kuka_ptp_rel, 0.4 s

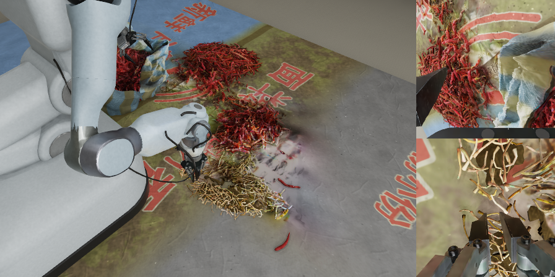R joints -93 68 27 99 -63 -19 -66, 157 -305 17, -1 -1 -100, 97 -25 0, 15. L joints 45 -17 31 -108 30 -3 23, 379 218 202, 39 -43 -81, -65 49 -58, 101. Camera -344 -845 990, 51 48 -72, 69 -73 0

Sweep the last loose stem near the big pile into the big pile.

R: PTP_REL {A1 -3.89, A2 -2.54, A3 2.86, A4 9.78, A5 0.60, A6 -2.22, A7 -6.12}
R: GRIP(19.1)
L: GRIP(101.4)
